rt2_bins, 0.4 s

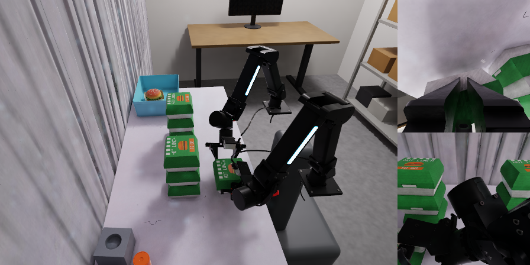R 316 113 64, 9 73 -68, -99 3 -10, 60. L 311 257 60, 35 -58 -74, 93 14 33, 10. Camera 473 818 794, -5 -78 -62, -100 7 0

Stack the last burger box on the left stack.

0 140 125 182 141 129 130 72 142 124 186 127 127 126 223
